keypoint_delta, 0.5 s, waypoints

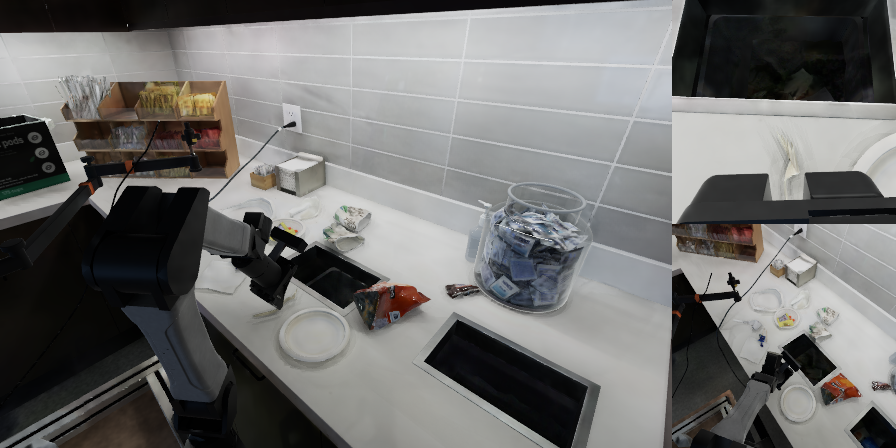R -146 556 590, 33 84 43, 78 2 -62, 2. Camera 575, -1 49 87, 100 2 0

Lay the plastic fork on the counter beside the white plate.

R500501490492503506522502479
